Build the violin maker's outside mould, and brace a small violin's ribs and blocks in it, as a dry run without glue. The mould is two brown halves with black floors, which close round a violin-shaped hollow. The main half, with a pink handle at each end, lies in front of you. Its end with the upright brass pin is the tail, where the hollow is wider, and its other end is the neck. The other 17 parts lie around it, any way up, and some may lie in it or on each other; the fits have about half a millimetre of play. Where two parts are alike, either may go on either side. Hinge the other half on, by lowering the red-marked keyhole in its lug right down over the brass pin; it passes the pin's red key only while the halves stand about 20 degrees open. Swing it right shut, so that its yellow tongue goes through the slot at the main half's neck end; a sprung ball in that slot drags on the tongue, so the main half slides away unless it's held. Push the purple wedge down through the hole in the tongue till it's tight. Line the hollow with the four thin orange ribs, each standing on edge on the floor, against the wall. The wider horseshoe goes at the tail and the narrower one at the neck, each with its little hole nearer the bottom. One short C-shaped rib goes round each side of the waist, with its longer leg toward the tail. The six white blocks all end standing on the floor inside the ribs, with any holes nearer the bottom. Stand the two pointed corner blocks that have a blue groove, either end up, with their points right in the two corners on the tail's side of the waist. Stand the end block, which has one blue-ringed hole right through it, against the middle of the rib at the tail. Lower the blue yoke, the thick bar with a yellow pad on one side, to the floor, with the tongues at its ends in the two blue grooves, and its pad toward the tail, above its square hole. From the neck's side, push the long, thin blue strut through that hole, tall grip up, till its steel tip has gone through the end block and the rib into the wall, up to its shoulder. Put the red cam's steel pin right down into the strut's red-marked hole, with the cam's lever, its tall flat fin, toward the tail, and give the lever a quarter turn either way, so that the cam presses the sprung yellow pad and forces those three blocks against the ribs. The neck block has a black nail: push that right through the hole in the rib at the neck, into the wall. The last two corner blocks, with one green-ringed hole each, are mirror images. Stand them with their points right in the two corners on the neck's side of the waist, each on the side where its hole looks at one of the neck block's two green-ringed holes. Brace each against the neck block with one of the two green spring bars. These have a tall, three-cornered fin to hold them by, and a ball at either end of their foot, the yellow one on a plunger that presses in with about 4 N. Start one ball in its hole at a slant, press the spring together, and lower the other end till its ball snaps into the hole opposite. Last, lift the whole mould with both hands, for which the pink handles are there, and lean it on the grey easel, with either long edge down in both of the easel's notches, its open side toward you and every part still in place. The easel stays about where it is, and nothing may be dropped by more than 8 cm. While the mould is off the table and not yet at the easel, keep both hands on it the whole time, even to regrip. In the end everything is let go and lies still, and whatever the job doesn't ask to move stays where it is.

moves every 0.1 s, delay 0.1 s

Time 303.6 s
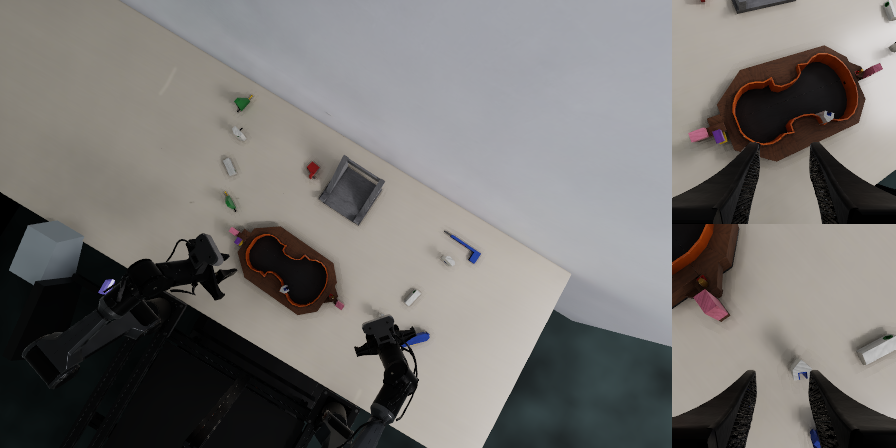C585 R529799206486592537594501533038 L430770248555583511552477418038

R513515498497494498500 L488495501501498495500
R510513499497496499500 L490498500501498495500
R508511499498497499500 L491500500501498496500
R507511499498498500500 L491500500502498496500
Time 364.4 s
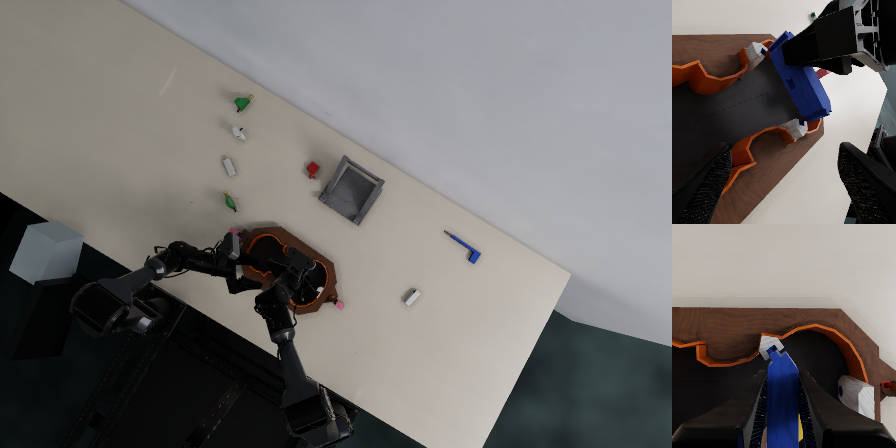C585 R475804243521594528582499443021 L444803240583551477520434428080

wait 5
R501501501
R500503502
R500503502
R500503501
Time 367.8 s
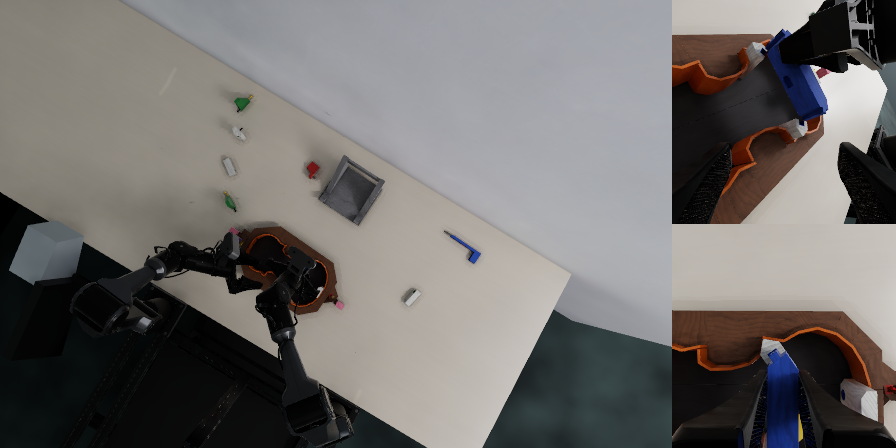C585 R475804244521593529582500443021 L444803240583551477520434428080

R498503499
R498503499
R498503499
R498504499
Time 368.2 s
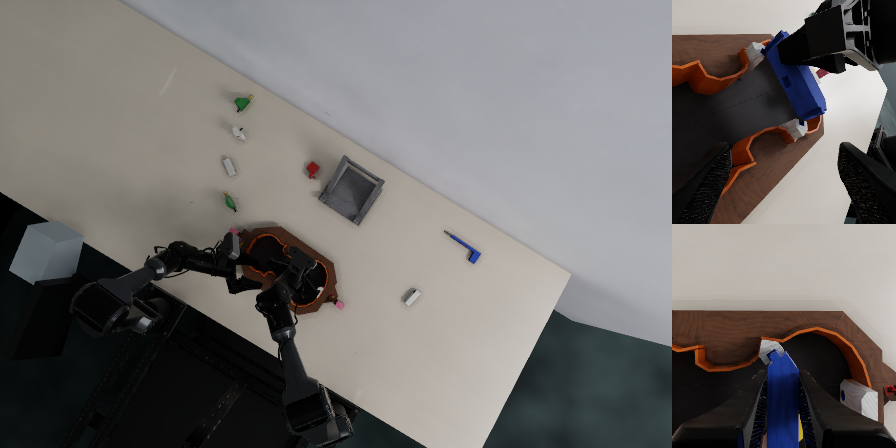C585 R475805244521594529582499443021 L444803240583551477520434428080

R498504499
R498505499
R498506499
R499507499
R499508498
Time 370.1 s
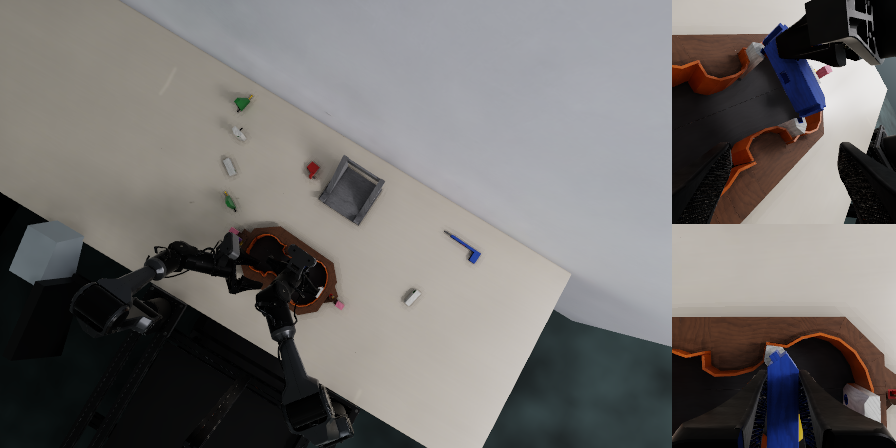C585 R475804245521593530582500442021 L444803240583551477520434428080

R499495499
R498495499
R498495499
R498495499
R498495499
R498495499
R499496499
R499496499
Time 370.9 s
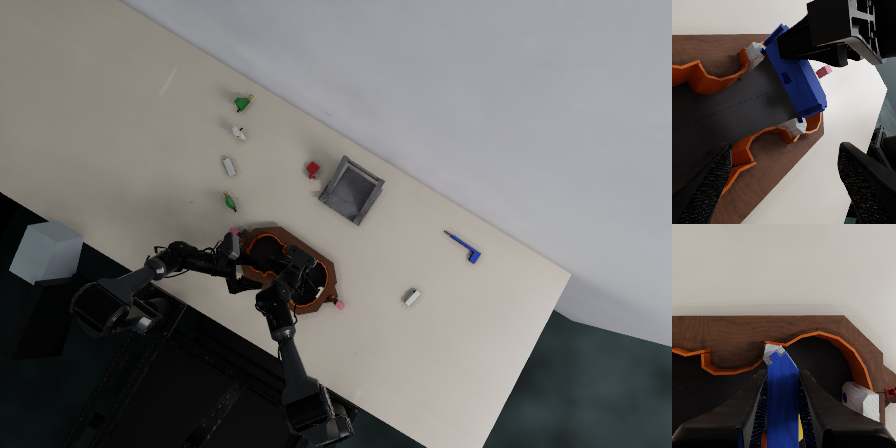C585 R475804245521593530582500442021 L444803240583551477520434428080

R500497500
hold
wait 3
R500500499
R500502498
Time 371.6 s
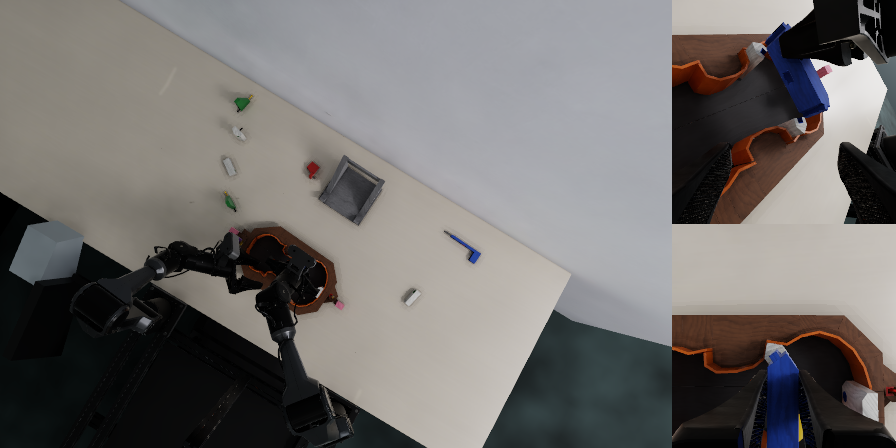C585 R475803245520593530582501443021 L444803240583551477520434428080

R500503497499499501490
R500504495
R500504495
R500504497
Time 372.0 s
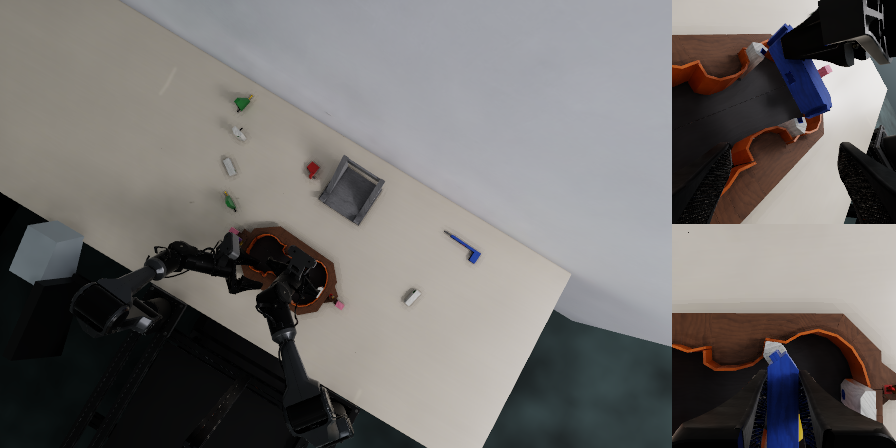C585 R475803244520594529582501443021 L444803240583551477520434428080

R500503498
R500503499
R500503499
R500503499
R500503499
R500503499
R499502499
hold
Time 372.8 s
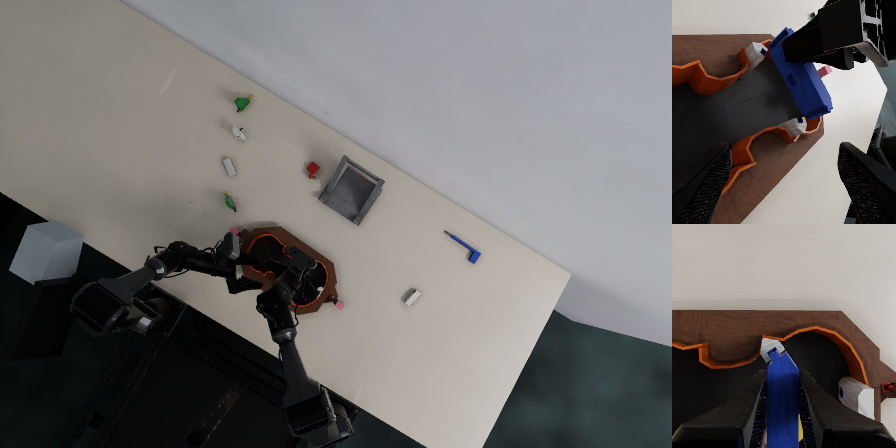C585 R475803244520594529582500443021 L444803240583551477520434428080

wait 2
R498502501
R497504501
R497504501
R498503500
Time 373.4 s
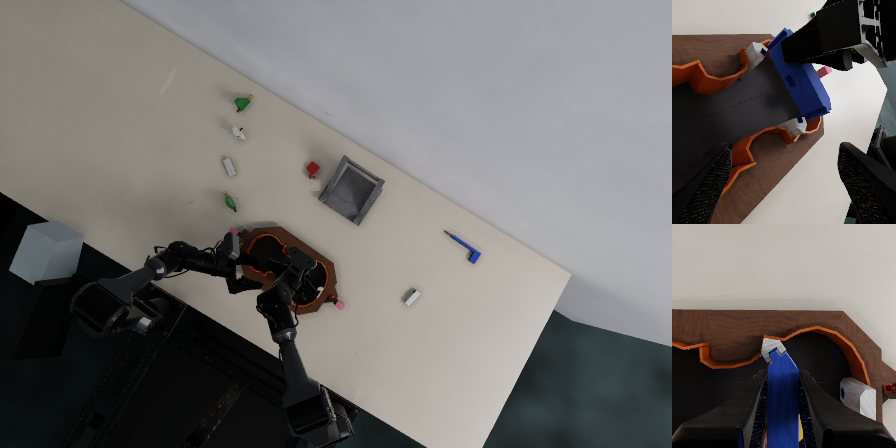C585 R475804244519594529582501443021 L444803240583551477520434428080

R498503500
R498503499
R498503499
R498503499
R498503500
R498503500
R499503500
R499503500
R498503500
R498503500
R499503500
R499503500
R499503500
R498503500
R498503500
R499503500
R499503500
R498503500
R498503500
R499503500
R499503500
R499503500
R498503500
R498503500
R499503500
R499502500
R499502500
R499503500
R500503500
R500503500
R499503500
R499503500
R499503500
R500502500
R500503500
R500502500
R499502500
R499502500
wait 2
R506495497499499501490 L497491502
R511488494 L495483504500500499500
R520479487499497504490 L491474499497503502500
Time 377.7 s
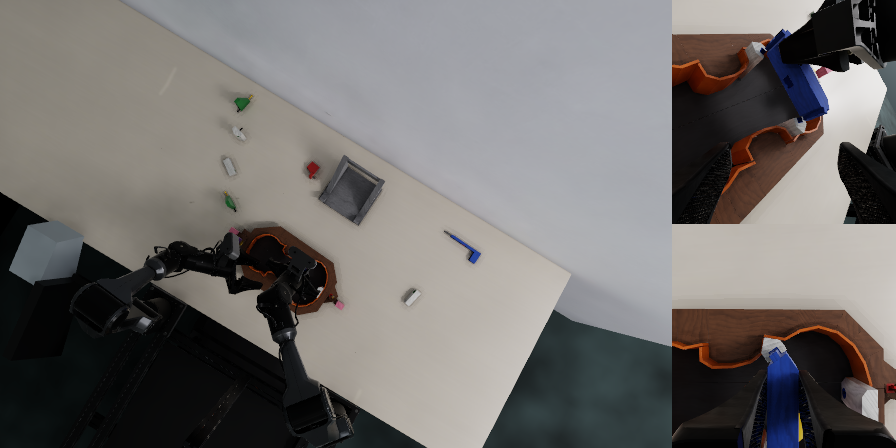C585 R475804244519594529582501443021 L444802240583551477520434428080

R529470481499496506490 L488468495495507506500
R532467476499494507490 L489475490494508511500
R531468474500493508490 L489486487495508514500
R528471473500493507490 L490495488496507515500
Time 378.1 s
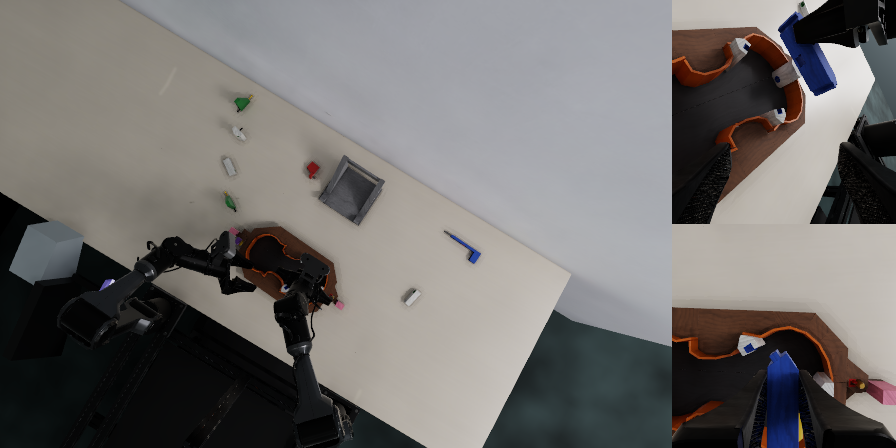C585 R483796238511595529585506447021 L441795238578555469521431430080

R525472471502492507490 L492499490497506515460
R523472470503491507490 L493501492498505516460
R522472470504491507490 L494502493499504516472
R520472469507490507490 L495503495501503516492
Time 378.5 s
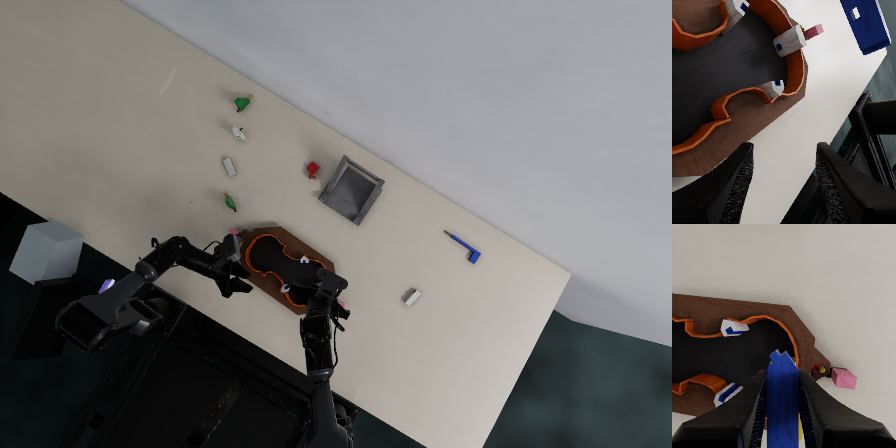C585 R491787230501595532588515454021 L438795234565565461528432432044

R518473467509490506490 L496504497502503516500
R515474467510490505490 L496504499503502516500
R512474468513490504490 L498506501504501518500
R510473467515489503490 L499508502505501520500
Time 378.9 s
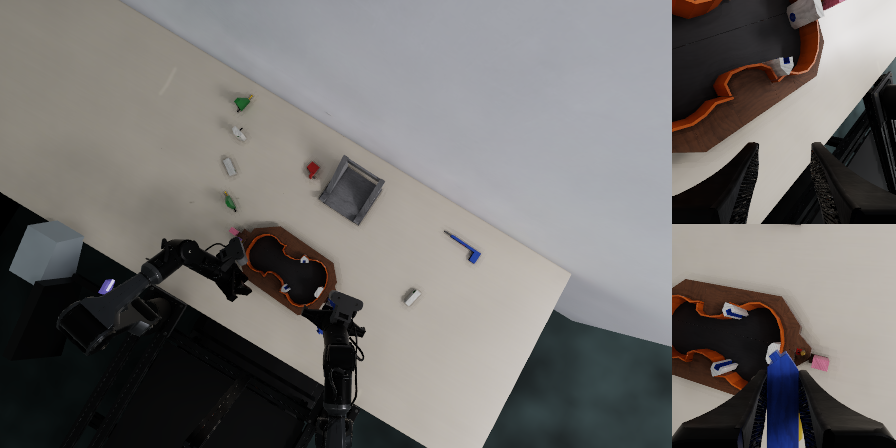C585 R497779219491591540590524465021 L437797232550576459537438431040

R507479474513491502490 L500507504505500516500
R504480476515491500490 L502508506508499516500
R503480474518491499490 L505509507510498518500
R502482473520491497490 L512510509515497519500
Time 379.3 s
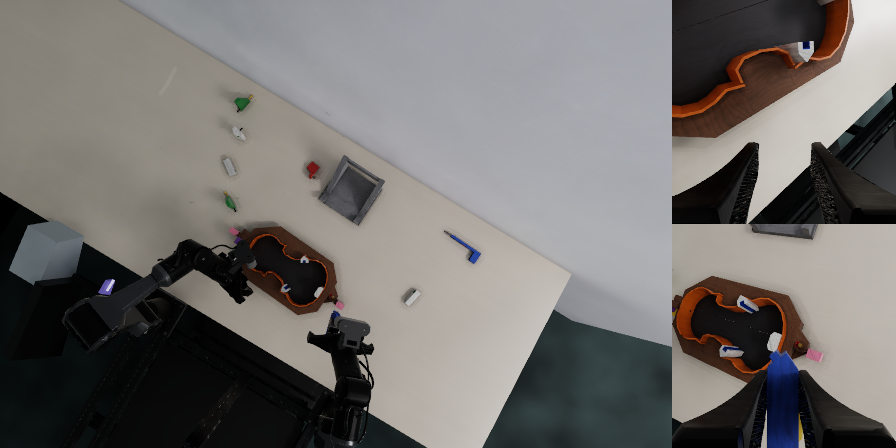C585 R500772210484584551593531478021 L436800231534586462546449427040

R501483475522492495490 L518510511518495518500
R500488486516495496490 L527509511522494514500
R500492495509497497490 L535508510524494511500
R501494500505499499490 L540506506523494505500
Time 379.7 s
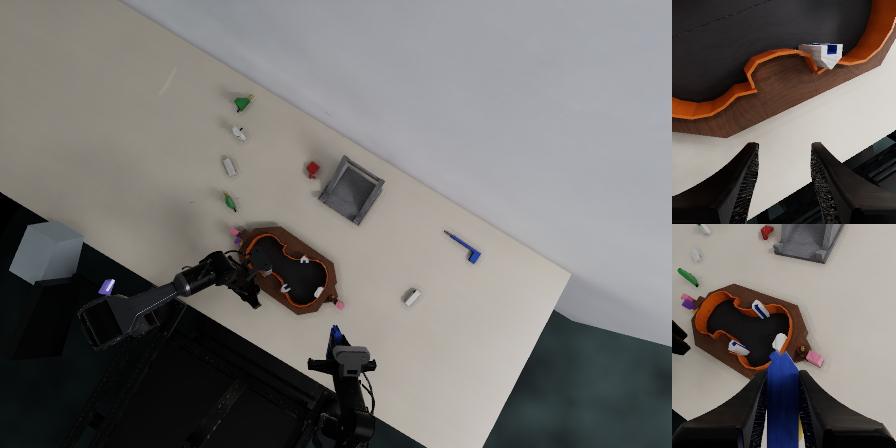C585 R500769202482574565595530491021 L440804231513596477555474421040

R502496501 L539503504520495501500
R501496501 L535501502516495497500
R500496501 L530500502513496496500
R500496501 L524498503509497496500
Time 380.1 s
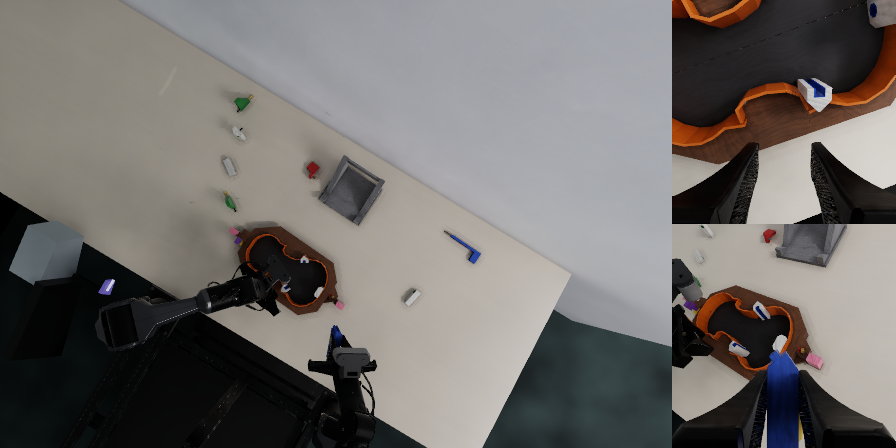C585 R500768202482573566595530493021 L450806230507600496559493420040

R501496502 L521498503508498495500
R501496502 L520498502507499495500
R500496501 L519498502506499495500
R501496501 L519498501505499494500
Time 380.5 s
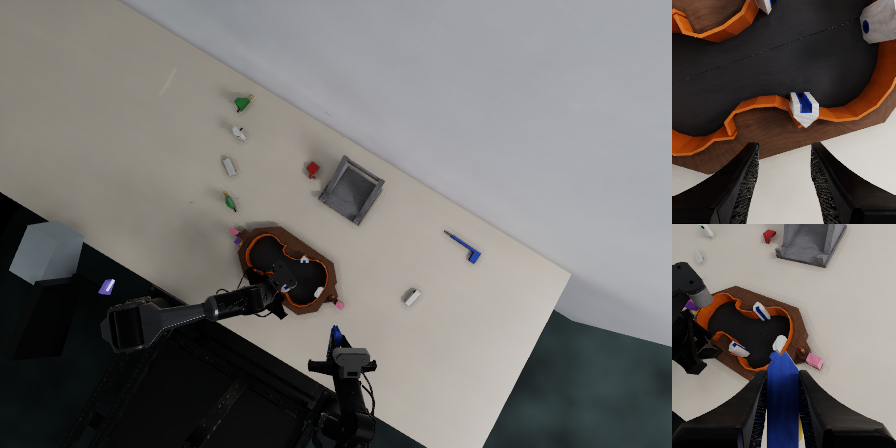C585 R500768202482573566595530493021 L453807229507600503560498420040

R501496502 L519497502505499494500
R501496502 L519497501505499494500
R500496501 L519497501505500494500
R500496501 L516496502504500494500
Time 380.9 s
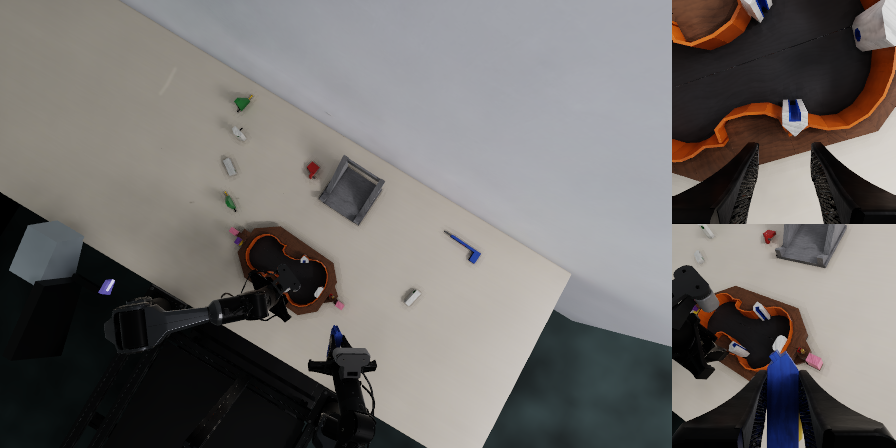C585 R500768202482573566595530493021 L456808228508600506560500420040

R500496501 L514495504503500495500
R500496502 L512495505502499495500
R500496501 L512495504502499495500
R500497501 L510495504502499495500
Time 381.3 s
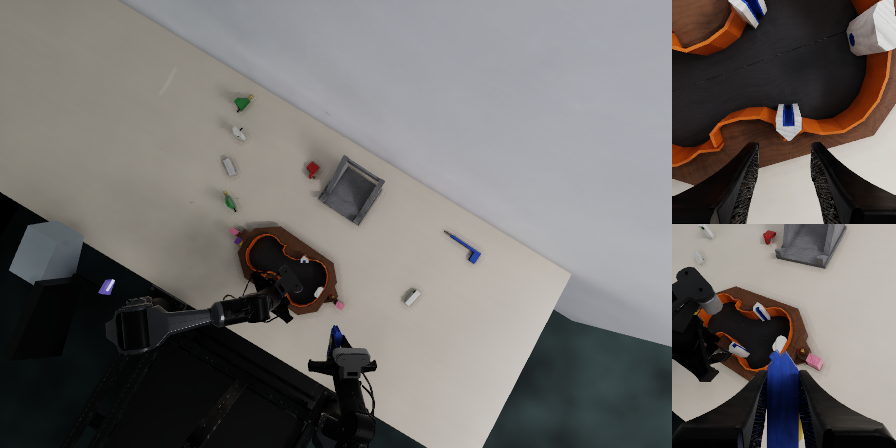C585 R500768202482573566595530493021 L457808228509599507560501420040

R500497501 L510495504502499495500
R500497501 L510495504502500495500
R500497501 L511495504502500495500
R500497501 L510495504502500495500
R500497501 L510495504502500495500
R500497501 L511495504502500495500
R501498501 L510495504502500495500
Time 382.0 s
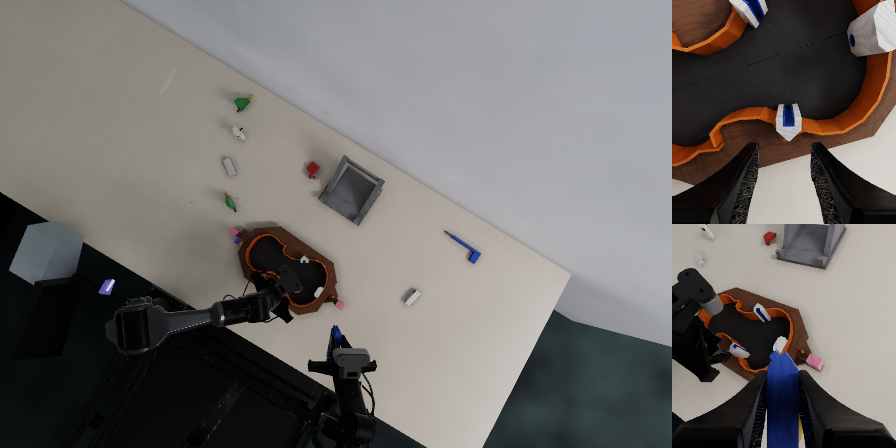C585 R500768202482573566595530493021 L457808228509599507560501420040

L510495504502500495500
L510495504502500495500
L510495504502500495500
L510495504502500496500
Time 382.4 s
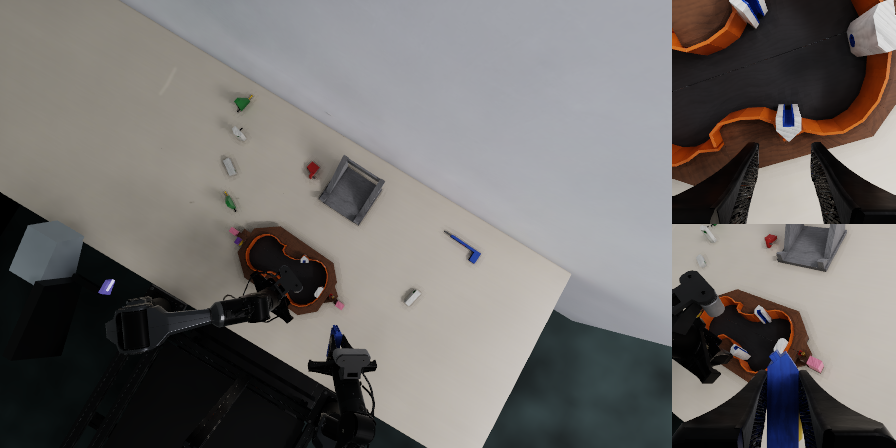C585 R500767203482572567595530493021 L457808228509599507560501420040

L509496504502500496500
L506496503501500497500
L505497502
L504498501
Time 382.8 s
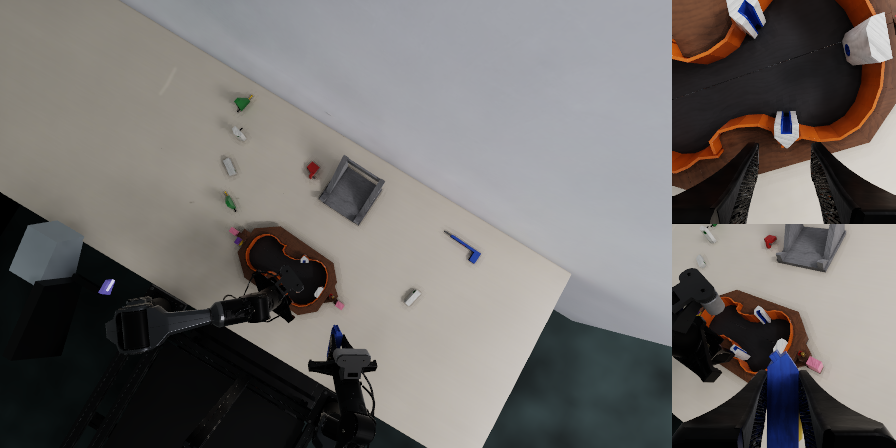C585 R501767203482572567595530493021 L459808229511599509560500420040

L504498501
L504498501
L504498501
L504498501
L503498501
L502498501
L501499501
